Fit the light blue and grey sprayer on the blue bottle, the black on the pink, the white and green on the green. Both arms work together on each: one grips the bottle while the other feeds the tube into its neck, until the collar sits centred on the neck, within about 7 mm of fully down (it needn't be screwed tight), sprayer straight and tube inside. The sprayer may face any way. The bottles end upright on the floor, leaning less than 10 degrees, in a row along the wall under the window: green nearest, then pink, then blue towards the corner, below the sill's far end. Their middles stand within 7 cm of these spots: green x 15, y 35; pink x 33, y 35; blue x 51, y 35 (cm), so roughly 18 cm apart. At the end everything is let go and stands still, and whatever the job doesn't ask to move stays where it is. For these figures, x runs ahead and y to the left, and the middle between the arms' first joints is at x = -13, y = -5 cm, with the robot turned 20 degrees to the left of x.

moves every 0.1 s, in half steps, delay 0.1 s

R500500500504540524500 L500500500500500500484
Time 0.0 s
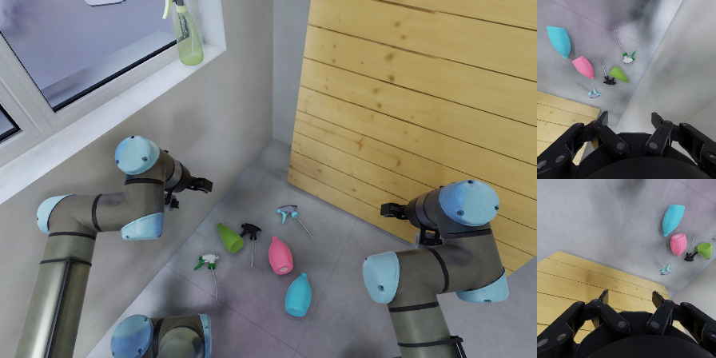C549 R588665357510587549402499520088 L442668385509588546402500518087

R500500500509582545500 L500500500500500500484
R500500500513612563500 L500500500500500500470
R500500500513612563500 L500500500500500500485
R500500500513612563500 L500500500500500500470
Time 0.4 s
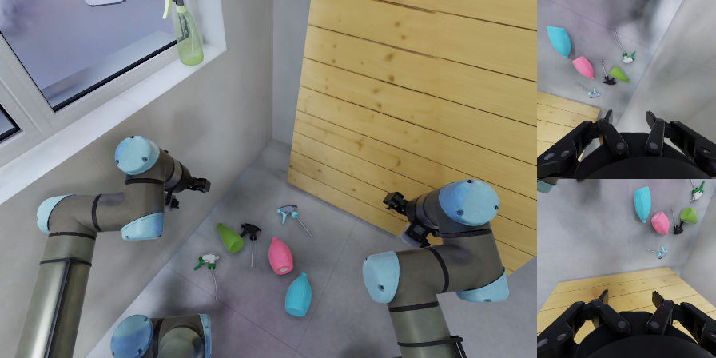C549 R588665357510587549427473563088 L442668385509588546402500518064

R500500500513612563500 L500500500500500500484
R500500502508572539500 L500500500500500500485
R500498502504530516500
hold
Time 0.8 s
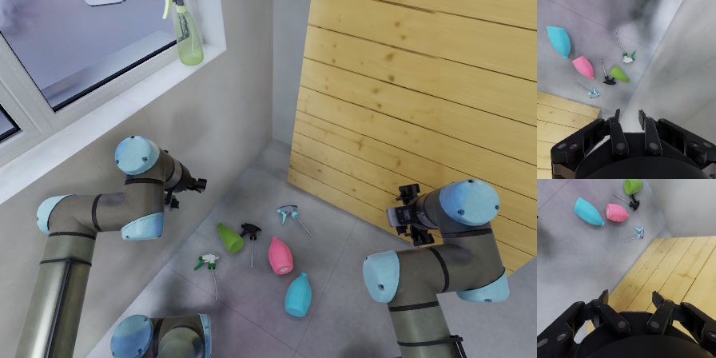C549 R588665357510587549484453587088 L442668385509588546402500518041

hold
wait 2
L499526508496498498500
L498596522484492498500
L499692532468486497500
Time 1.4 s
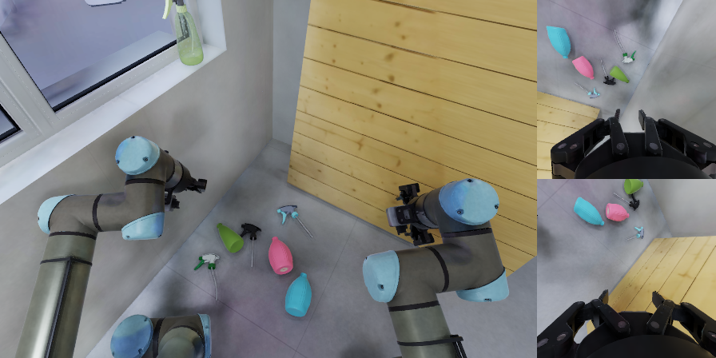C549 R588665357510587549484453587088 L442673387509589544401502517041

L502776518454480499500
L502822480446476500500
L501716470464484502500
L502704439464484504500
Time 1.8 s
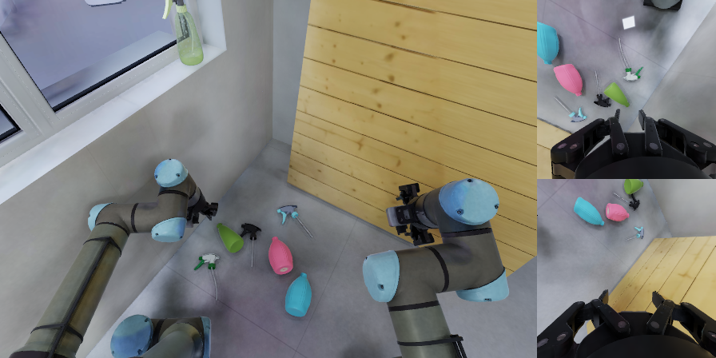C549 R588665357510587549484453587088 L442717387506598520400505504041

L501698415464484506500
L500732383456480507500
L497642412473488507500
L497562456488496503500
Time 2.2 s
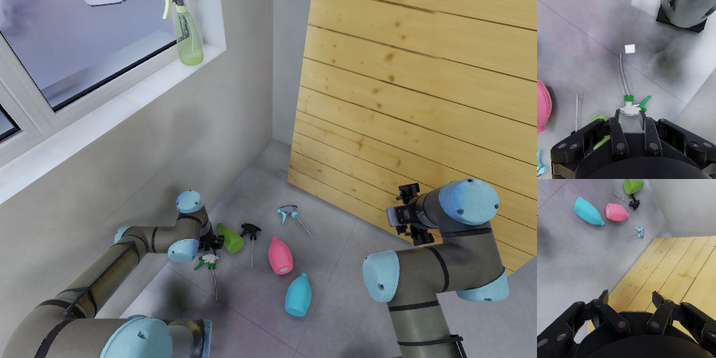C549 R588665357510587549484453587088 L442753372501600498400501493041

L499514488
hold
hold
hold
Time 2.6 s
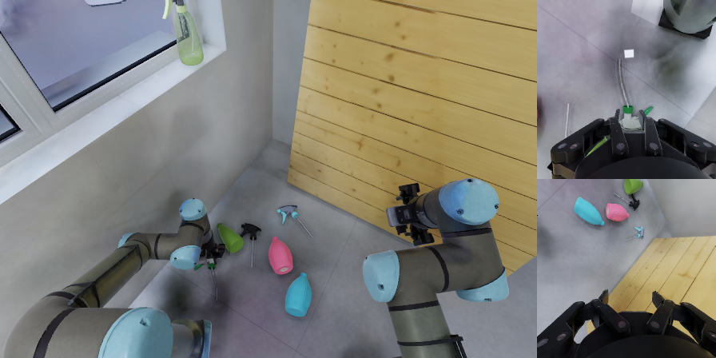C549 R588665357510587549484453587088 L442758369500600495400500493041

hold
L500510500
L500522500
L500532502
L500532500
L500532500
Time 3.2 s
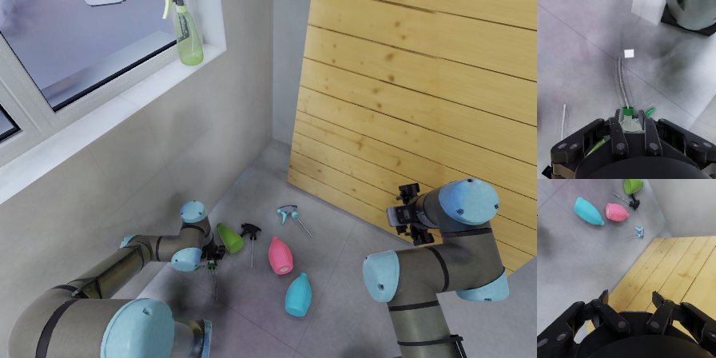C549 R588665357510587549484453587088 L442761369501600495400500493041

L500534500
L500534500
L500522500
L500514500
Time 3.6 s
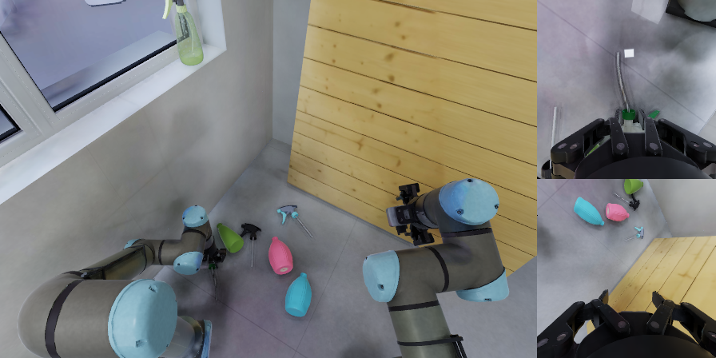C549 R588665357510587549484453587088 L442767368501600495400500493041

L500510502
L500510500500500500460
L500506500500500500460
L500502500500500500460
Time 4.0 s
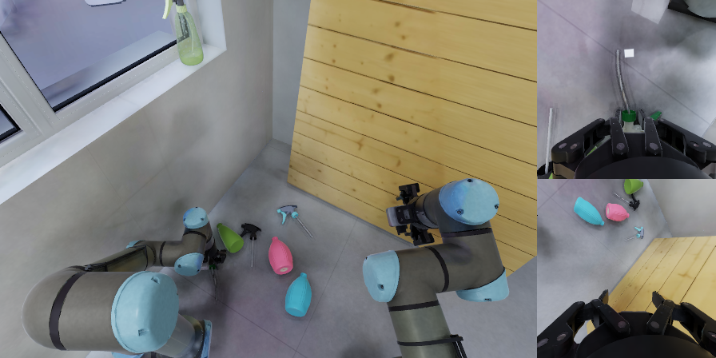C549 R588665357510587549484453587088 L442769369501600495400500493034

L500502500500500500471
L500502500500500500472
L500502500500500500472
L500492500
L500484498
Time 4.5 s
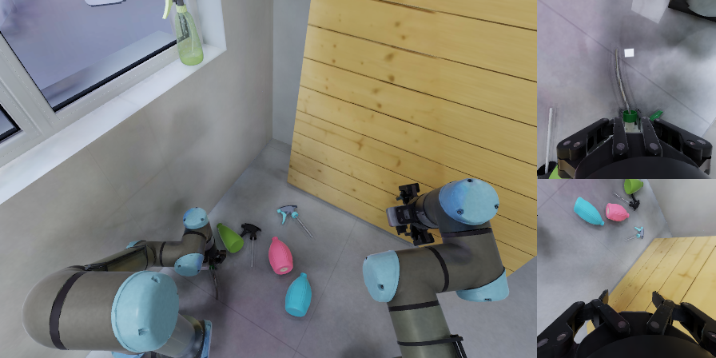C549 R588665357510587549484453587088 L442769369501600495400500493028

L500478500
L500486502
R494498501489508511500 L500488500
R490494501480516522500 L502488496
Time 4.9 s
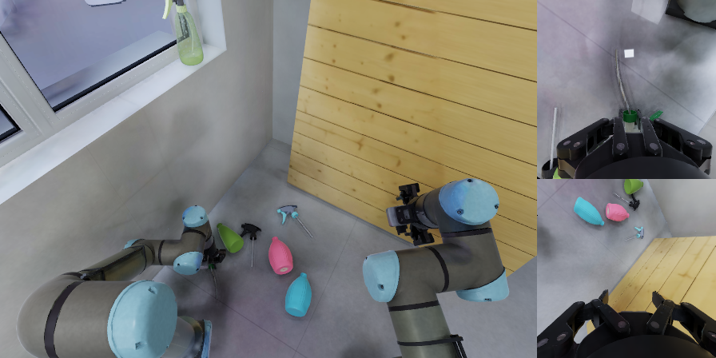C549 R588665357509587548485454587088 L442766368501600495400500493028

R486490501471524529500 L503484494
R486490501470524525500 L505484493
R486490501468526521500 L505484493509504493490
R488492501468528519500 L506484495521506488490
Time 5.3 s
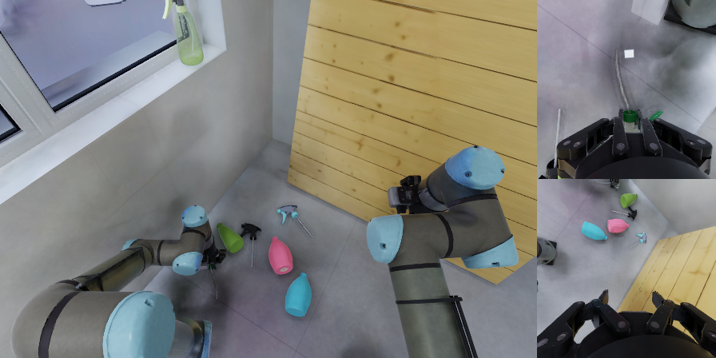C549 R586663358501595532503468595088 L443764367501600495400501493028

R488490501467530515500 L503484494528508483490
R486490503467530511500 L505484493528506483490
R486490503467530507500 L505484493526508483490
R486490501466532503500 L506486495526508483490
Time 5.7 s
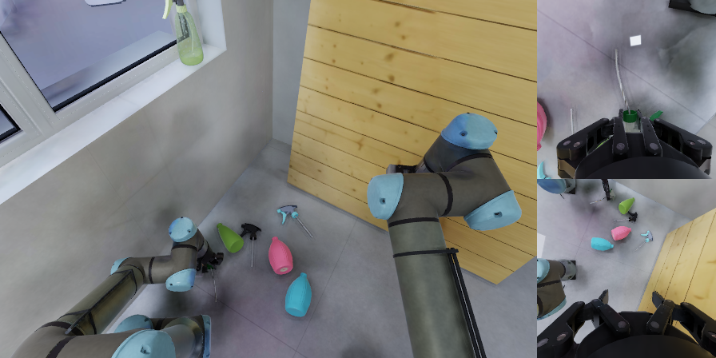C549 R583662358496599512523489597088 L444761365511599511401511498028

R492494501478520502500 L502490498517506490490
R496496500490508501500 L500496500508502497490
hold
hold
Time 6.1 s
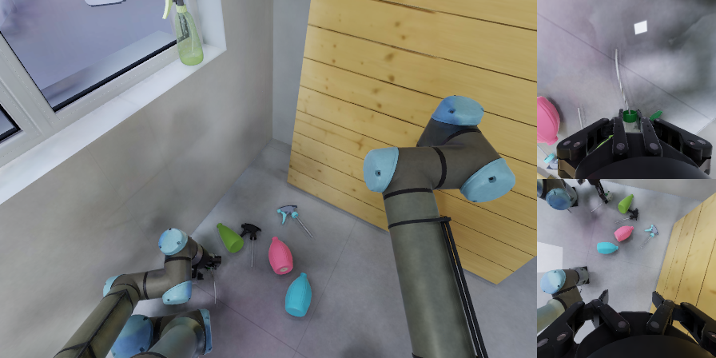C549 R582661358495600500533502594088 L444760365517597519401517502028

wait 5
R495504509
R477512533496504500500
R449528568492510501500
R416546601486514503500
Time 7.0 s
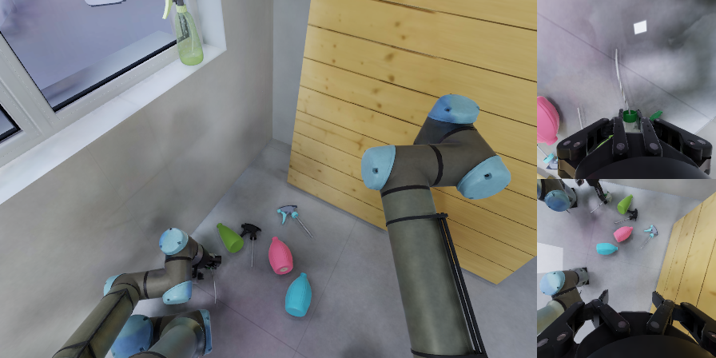C549 R578662363495600498536504593088 L444760365516597520401516502028

R386564626484518502500
R354586640480520500500
R322608643476522496500
R293632636473524495500
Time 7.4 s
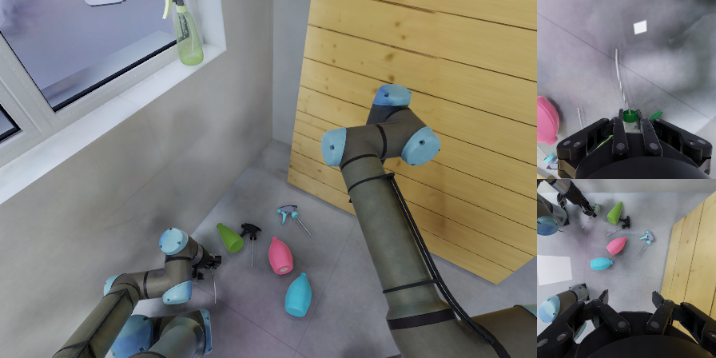C549 R558674384494599488545513588088 L444760365516597520401516502028

R273652620471526491500
R257672598472526487500
R341618553481516490500
R339624533485516488500
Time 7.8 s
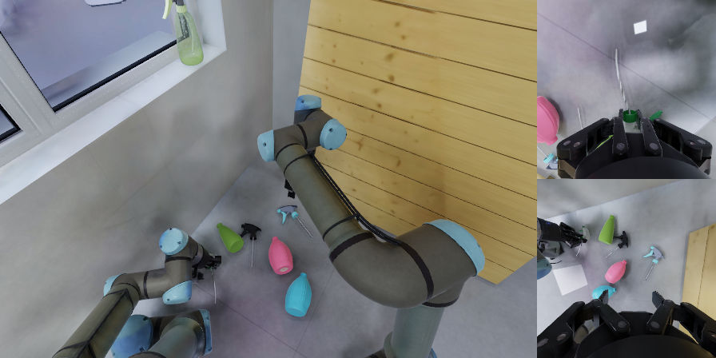C549 R519701404496596472559525577088 L444760365516597520401516502028

R323642518482518484500
R343626514484516486500
R357624497486514485500
R355634483488514483500
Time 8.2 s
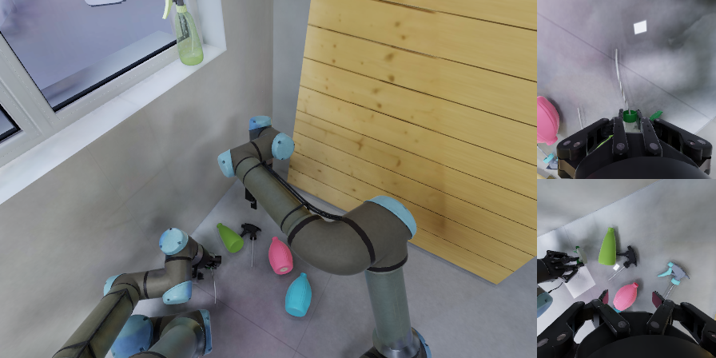C549 R491723408501593463569526568088 L444760365516597520401516502028

R316674469484518478500
R353648461488514479500
R392614463490512483500
R435572475495506488500
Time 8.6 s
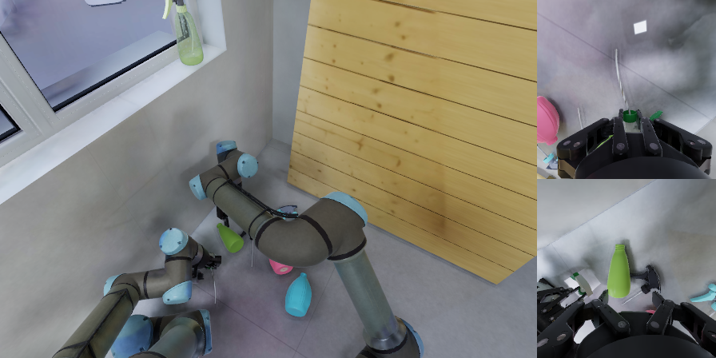C549 R464750403508589455578522559088 L444760365516597520401516502028

R471532489497504494500
R492508497
hold
hold
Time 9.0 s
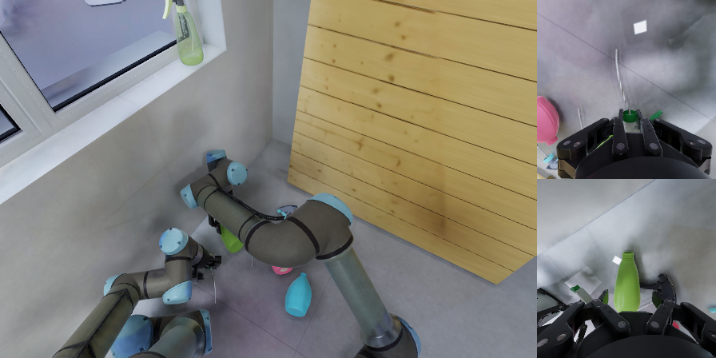C549 R458756401511588453580520556088 L444760365516597520401516502028

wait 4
R499502494509502507500
R497504490515504512500
R497512488513504511500
R495518492507502505500
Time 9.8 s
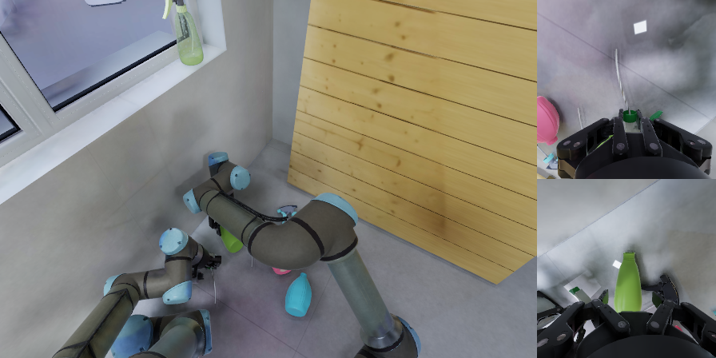C549 R458757399506591458580521557088 L444760365516597520401516502028

R495528492
R497534490
R495532492
R497534492
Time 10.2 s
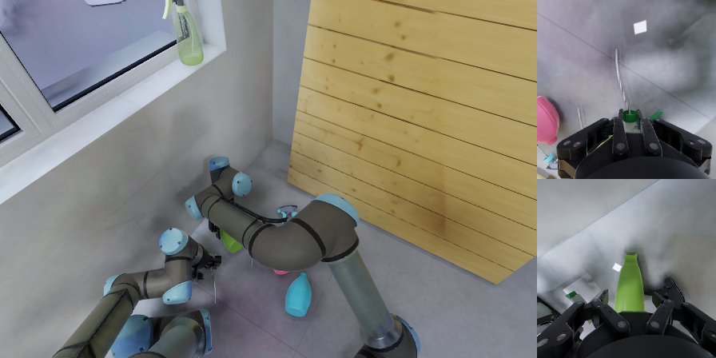C549 R457762398505592460580521557088 L444760365516597520401516502028

R497522494
R500516496
R500512496
R500512496498500500460
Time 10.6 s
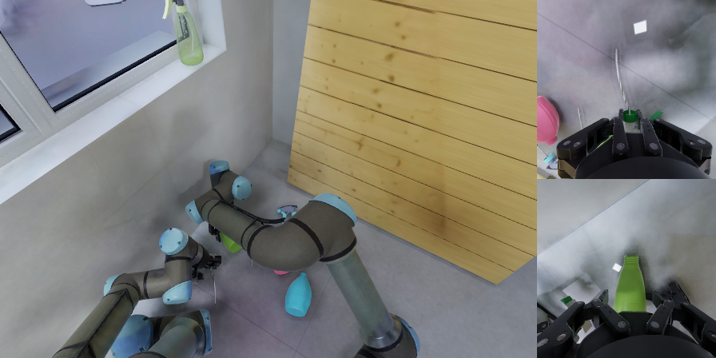C549 R456766398505592460580521557088 L444760365516597520401516502028

R500508496498500500460
R500502498500500500460
R502500500500500500460
R502500500500500500460
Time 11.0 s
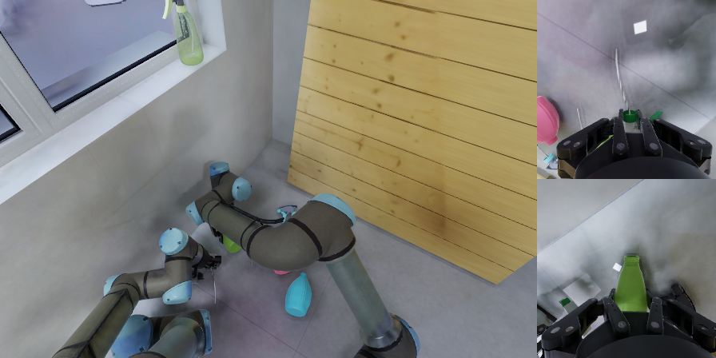C549 R456767397505591460580521556060 L444760365516597520401516502028

R502500500500500500460
R502488500500500500460
R502476500
R502468500 L500490500
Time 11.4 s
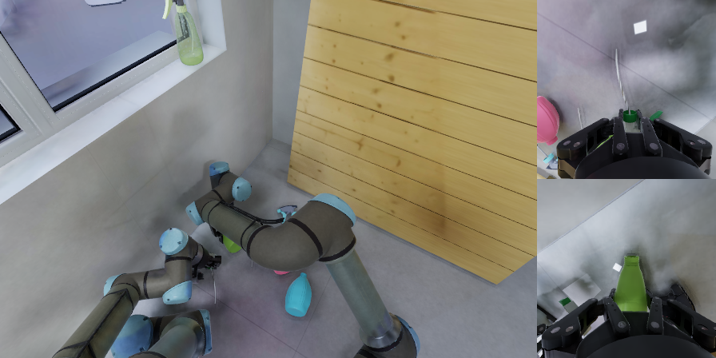C549 R456766397505591459580521556060 L444760365516597520401516502028

R500464502 L500478500
R500466502 L500470500
R500466502 L500470500
R500466502 L500472500
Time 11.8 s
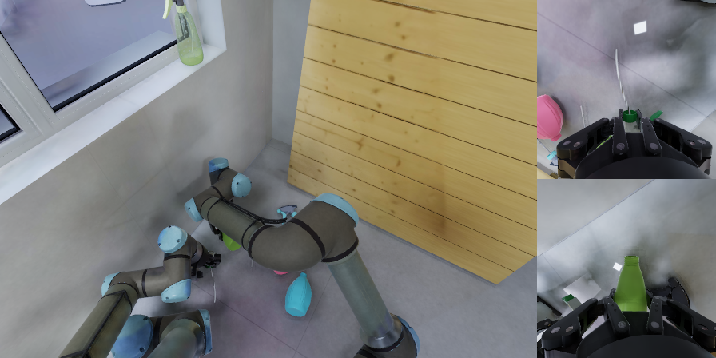C549 R456761397505591459580521556060 L444756365516597519401516502028

R500466502 L500470500
R500464502 L500470500
R500466502 L500470500
R500466502 L500470500
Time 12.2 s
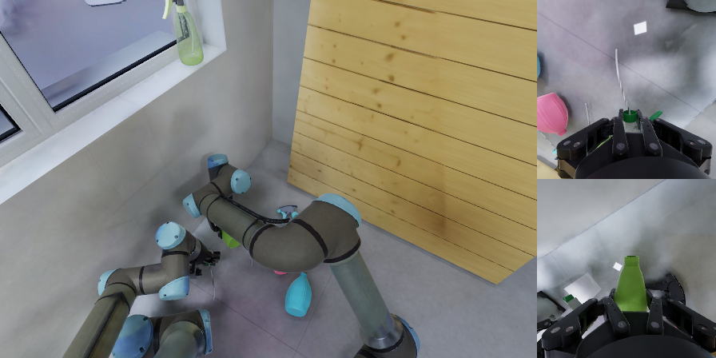C549 R456756397505591459580521556060 L444751365516597519401516502028

R500466502 L500470500
R500466502 L500470500
R500466502 L500472500
R500466502 L500470502516500494490
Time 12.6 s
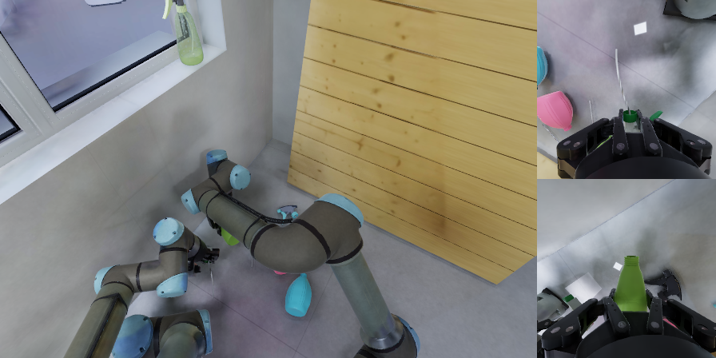C549 R456751397505591459580521556060 L444746365516597519401516502028

R500464502 L500470504531500489490
R500476502 L500480502527500489490
R500486500 L500492500512500495490
R502496500
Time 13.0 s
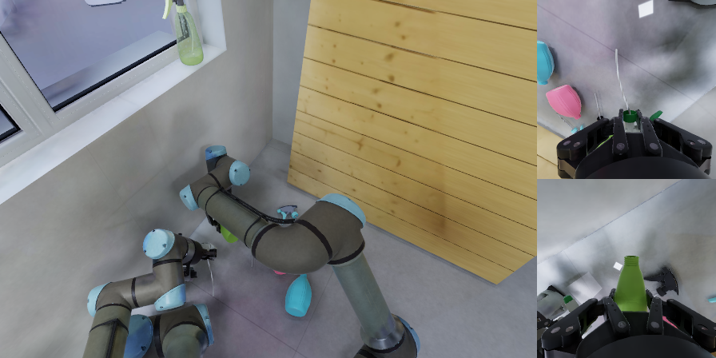C549 R456746397505591459580521557060 L444741365521592532402521505028

R502496500
hold
R500496502
hold
hold
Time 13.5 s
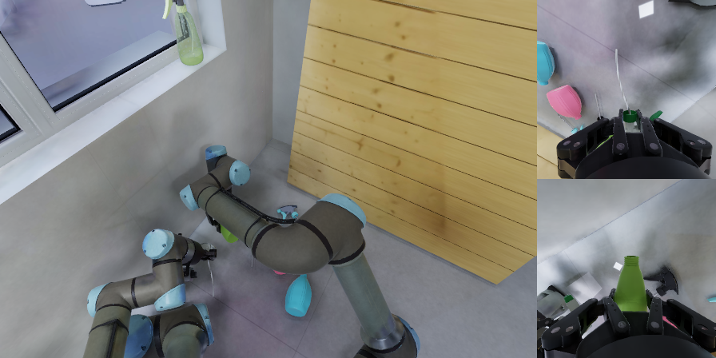C549 R456746397505591460580521557060 L444741365522592532402521505028

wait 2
R504498502500500498490
R517500504502494496490
R537502508503486492490
R560506512505478489490
R578504516507472485490
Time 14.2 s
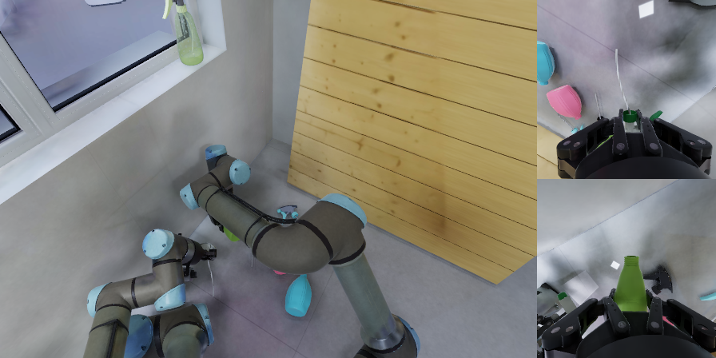C549 R460746398510592461577518561060 L444741365522592532402521505028

R597502520506464481490
R611496525505456475490
R626488529503450472490
R634478534501446470490
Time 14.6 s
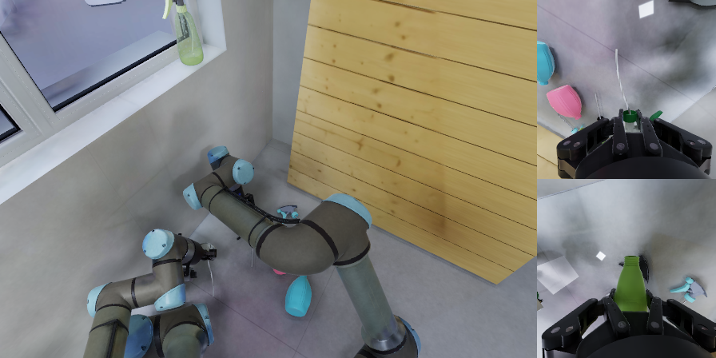C549 R478746402530590469562506578060 L444741365522592532402521505028

R643468540497440466490
R645456545492436463490
R644444551488432459490
R640432556483432455490
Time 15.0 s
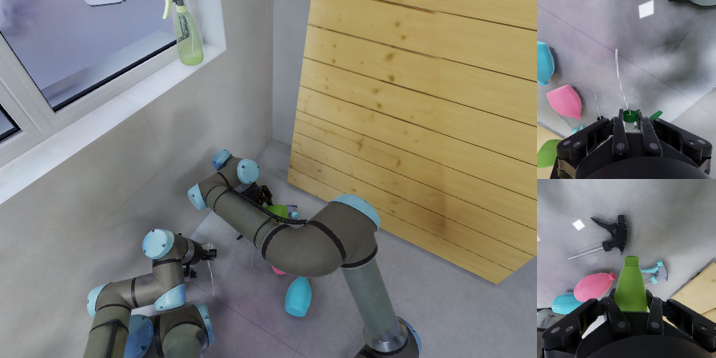C549 R504739410557580484529498596060 L444741365522592532402521505028

R635422558477430452490
R623412562473432451490
R611404567469432449490
R596400571466434447490
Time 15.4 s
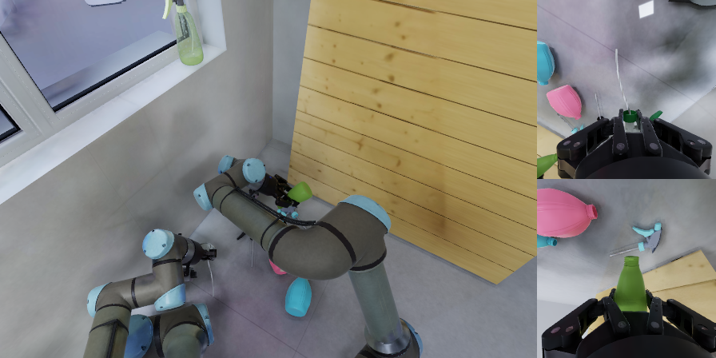C549 R527725421581558505486511598060 L444741365522592532402521505028

R580400570464436443490
R562402570464440441490
R545404568462444442490
R531410567462448444490
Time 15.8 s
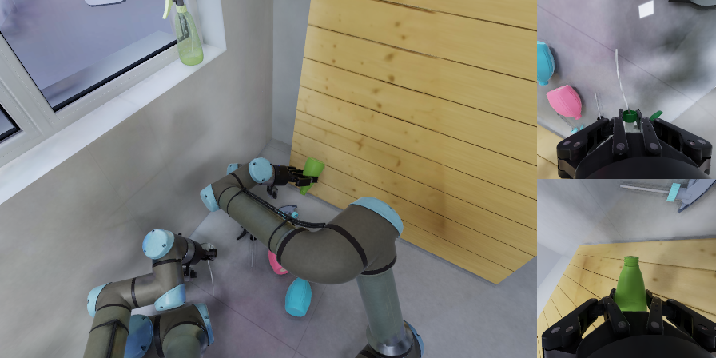C549 R541706434590531530459542581060 L444741365522592532402521505028

R517418563464452443490
R506426558466456445490
R495436551469460449490
R489446545471466453490
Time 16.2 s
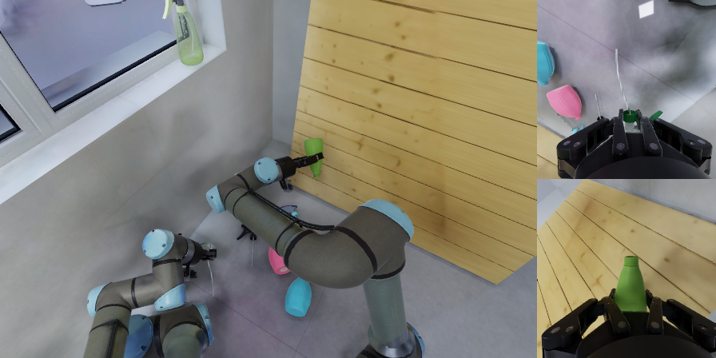C549 R544691445585509552458572555060 L444741365522592532402521505028

R484456538476470458490
R483464532480476464490
R484472524485480471490
R488480517488486479490
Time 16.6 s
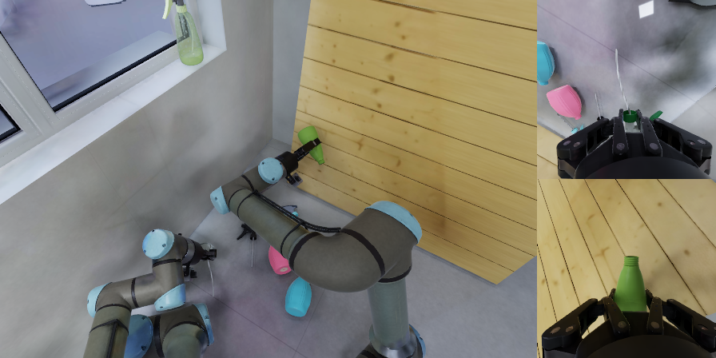C549 R542683452575497566471589536060 L444741365522592532402521505028

R493490509493492487490
R496498504497498494490
hold
hold
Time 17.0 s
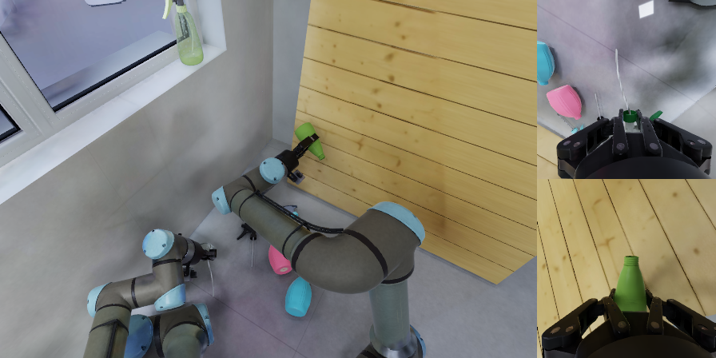C549 R540681454571494570477592532060 L444741365522592532402521505028

hold
hold
R500500500498498498490
R496494504495494492490
R489488511492490485490
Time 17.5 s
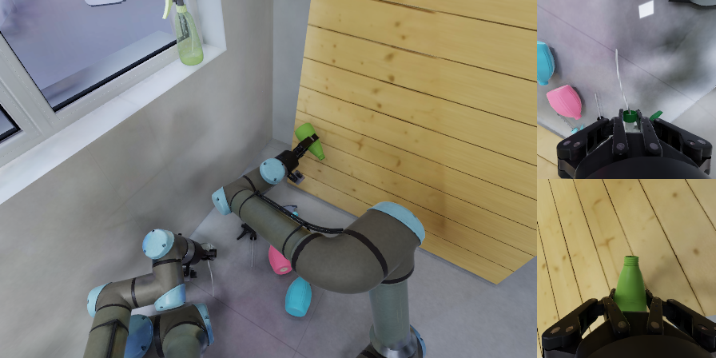C549 R540681454571494571477592531060 L444741365522592532402521505028

R482480518489486475490
R474478523485482467490
R466476526482476460490
R457478527477472454490
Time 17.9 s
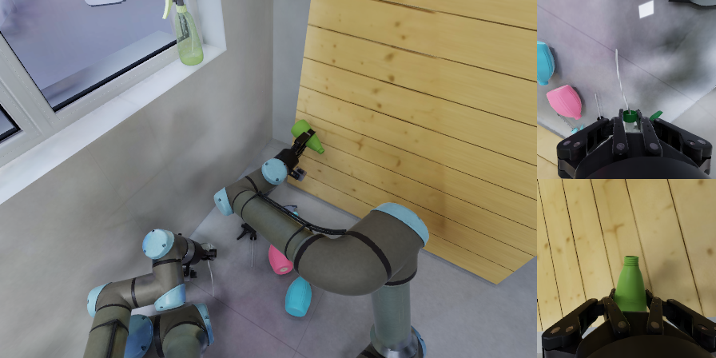C549 R537678457562489578490597522060 L444741365522592532402521505028

R446480526476468446490
R436484525476466442490
R428490520477462436490
R419498512477460432490
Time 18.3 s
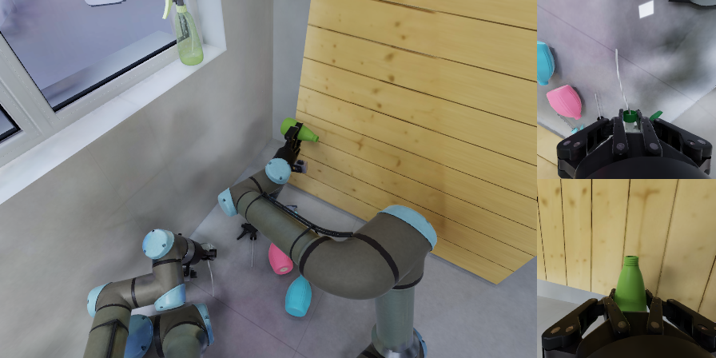C549 R526674462540484590520598509060 L444741365522592532402521505028

R410506503477456430490
R403516494478454428490
R399528480482452427490
R400538466486450427490
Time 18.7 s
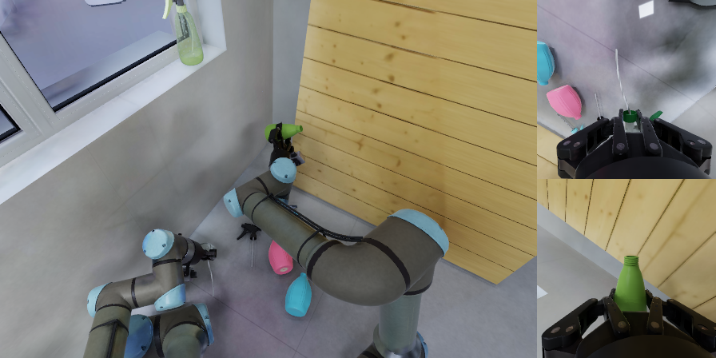C549 R510676462506487599559581507060 L444741365522592532402521505028

R400544450489446429490
R403548436491444433490
R407552421495444436490
R414554410498444442490
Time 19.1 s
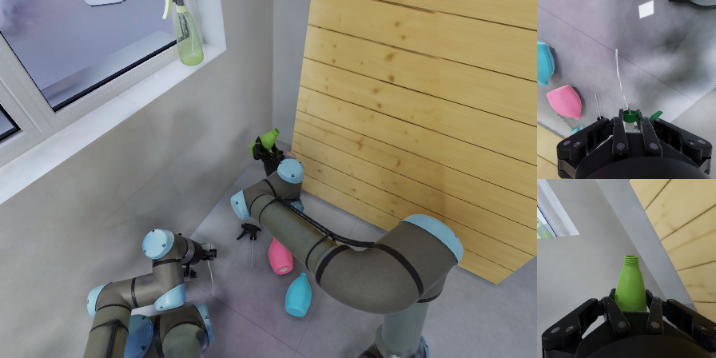C549 R492684452469499595583549527060 L444741365522592532402521505028

R423554399500442446490
R433552392503442451490
R442546387506444459490
R452540386506448465490
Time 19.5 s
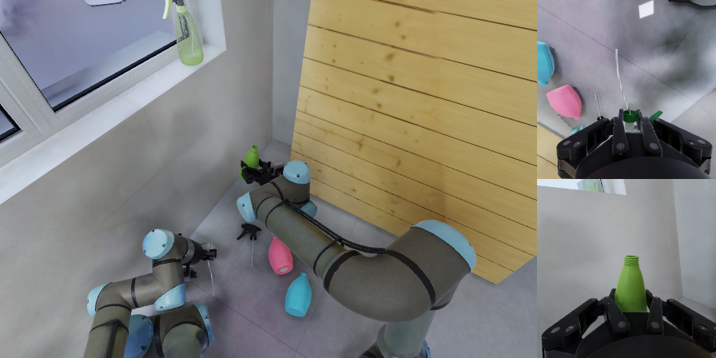C549 R478693434439514578579521558060 L444741365522592532402521505028

R460534387505452471490
R469528393505454475490
R476522404506460481490
R483516417507466487490
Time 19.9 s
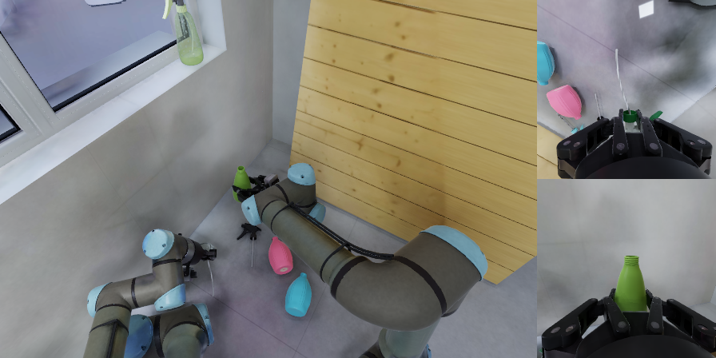C549 R471699414422524557560506580060 L444741365522592532402521505028

R489512431505472491490
R493506448503480494490
R497504470502488496490
R499502488
